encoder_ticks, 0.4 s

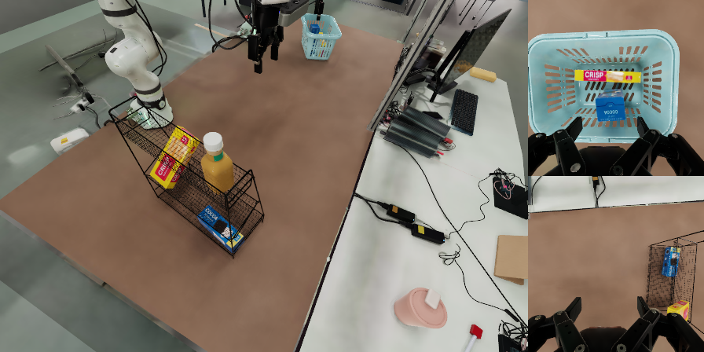R joints 6 -3 -6 -93 -1 97 4, 571 -522 475, 10 -2 -100, -7 -100 1, 89. L joints 6 -27 -2 -153 3 130 -27, 395 568 233, 5 6 -100, 50 -87 -3, 89. Camera 860 -1146 865, -22 54 -81, 88 47 7
2119,2016,1981,993,2039,3151,2097,89,2112,1744,2020,312,2082,3525,1736,89

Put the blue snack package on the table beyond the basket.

2119,2016,1981,993,2039,3151,2097,89,2115,1709,2024,274,2074,3549,1722,89
